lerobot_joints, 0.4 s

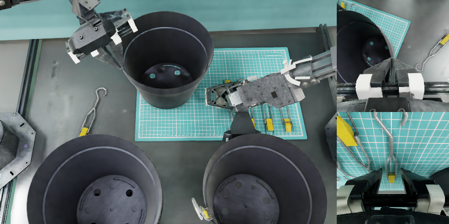R joints -9 14 34 -41 44 -69, 145 -140 20, 46 1 -89, -2 100 0, 38. L joints 37 -4 21 -26 67 115, 149 137 181, -25 -35 -90, -38 89 -24, 1. Camera -275 16 767, 45 1 -89, -1 -100 -2
{"right_j1.pos": -8.8, "right_j2.pos": 13.9, "right_j3.pos": 34.5, "right_j4.pos": -40.6, "right_j5.pos": 43.7, "right_j6.pos": -68.9, "right_grip.pos": 67, "left_j1.pos": 37.2, "left_j2.pos": -3.8, "left_j3.pos": 20.8, "left_j4.pos": -25.7, "left_j5.pos": 67.2, "left_j6.pos": 115.0, "left_grip.pos": 2}

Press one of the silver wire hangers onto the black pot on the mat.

{"right_j1.pos": -8.8, "right_j2.pos": 14.0, "right_j3.pos": 34.6, "right_j4.pos": -40.7, "right_j5.pos": 43.6, "right_j6.pos": -68.8, "right_grip.pos": 59, "left_j1.pos": 37.1, "left_j2.pos": -3.7, "left_j3.pos": 20.7, "left_j4.pos": -25.4, "left_j5.pos": 67.3, "left_j6.pos": 114.9, "left_grip.pos": 0}
